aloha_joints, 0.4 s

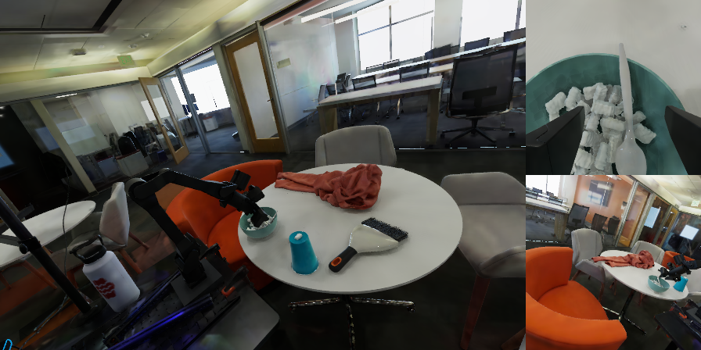R joints 1 80 37 -10 4 20, 338 -4 95, 59 -6 -80, -29 -94 -15, 57. Camera -70 -669 589, 53 76 -38, 73 -63 -25
[0.025, 1.402, 0.651, -0.183, 0.074, 0.352, 0.66]

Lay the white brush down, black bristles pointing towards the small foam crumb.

[0.010, 1.413, 0.693, -0.224, 0.067, 0.339, 0.66]
